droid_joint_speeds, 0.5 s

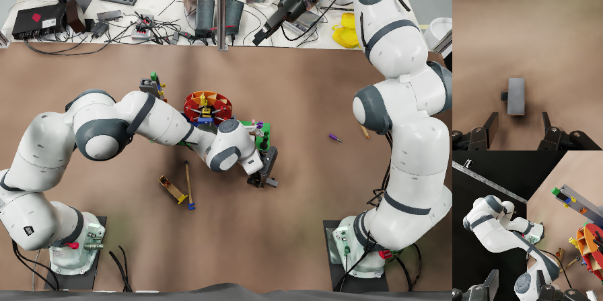R joints 34 33 -28 -66 77 65 -45, 512 -110 481, -57 73 -37, 54 -1 -84, 48. L joints -45 48 -28 -102 -9 165 60, 212 -179 29, -20 -44 -87, -92 40 1, 57. Camera -186 -5 1092, 45 -1 -90, 1 -100 2

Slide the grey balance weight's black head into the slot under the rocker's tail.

[0.00, 0.00, 0.00, 0.00, 0.00, 0.00, 0.00, 0.46, 0.01, 0.01, -0.01, 0.00, 0.01, 0.00, -0.01, 0.36]
